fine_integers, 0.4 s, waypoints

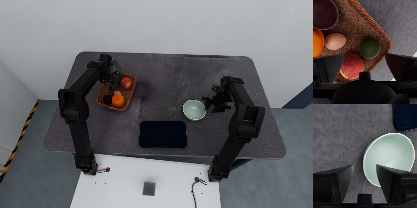R 335 -301 95, -2 28 -96, 16 95 27, 40. L 490 285 129, 43 6 -90, 74 54 40, 78. Camera -170 -16 946, 53 2 -85, 5 -100 1
33508,-30089,9497,-2470,-30602,-4308,4039,49019,28496,12865,13025,24240,3801,7796

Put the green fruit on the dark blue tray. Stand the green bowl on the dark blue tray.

34427,-30445,9587,-2543,-31043,-4253,3972,51350,27947,11712,13984,23189,3137,7784
